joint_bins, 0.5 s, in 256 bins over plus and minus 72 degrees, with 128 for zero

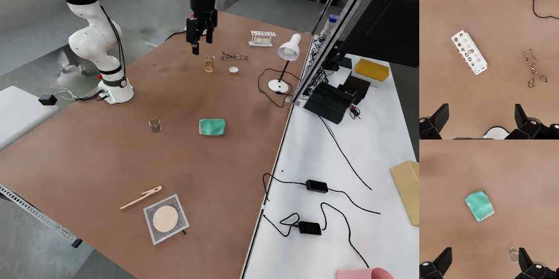R joints -1 1 -3 -88 1 91 -1, 565 -560 463, 3 1 -100, -5 -100 -1, 89. L joints 5 2 -5 -77 0 76 5, 525 542 523, -7 0 -100, -9 -100 1, 89. Camera 825 -1092 760, -20 55 -81, 90 43 7

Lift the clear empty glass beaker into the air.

126 115 127 99 127 144 142 255 128 128 128 128 128 128 128 255
